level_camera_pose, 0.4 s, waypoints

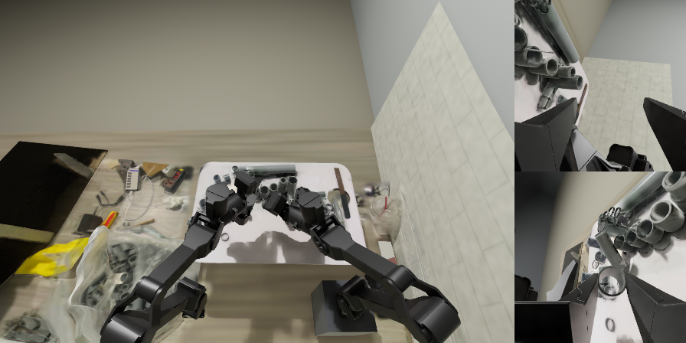R 36 787 389, -64 44 63, 56 83 -1, 23. L -11 737 419, 62 30 73, 18 -95 24, 62. Camera 914, -1 84 54, 100 2 0
R509697347436544563556583499023 L497684355562530573518405524062

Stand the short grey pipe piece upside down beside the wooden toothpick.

R513692347435536567536592486019 L499685353564528572514404526062
